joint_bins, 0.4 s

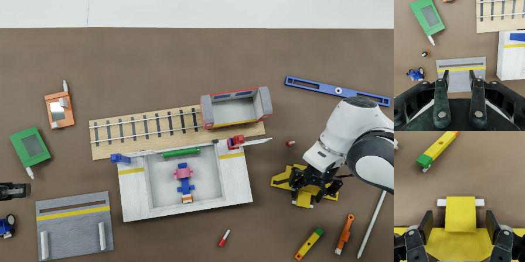R joints 114 -70 -99 -115 -36 80 -123, 379 -331 17, -70 13 -70, 21 98 -3, 70. L joints -79 -55 52 -127 39 88 -42, 416 402 260, 0 -1 -100, 7 -100 1, 38. Camera 454 15 873, 15 -1 -99, 0 -100 1

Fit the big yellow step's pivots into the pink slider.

128 126 129 128 127 126 129 203 128 129 128 128 128 128 128 110
